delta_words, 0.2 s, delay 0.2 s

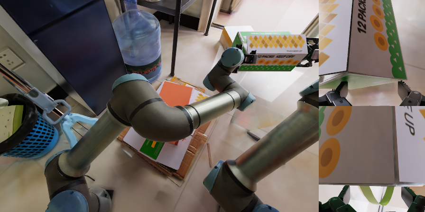R 742 560 696, -33 54 78, -2 -83 56, 86. L 425 561 650, 52 58 62, -7 76 -65, 85. Camera 761, -3 85 53, 100 4 0

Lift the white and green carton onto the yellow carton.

R left 8 up 4 away 39 ccw 2 close 1 L up 4 away 27 ccw 1 open 1
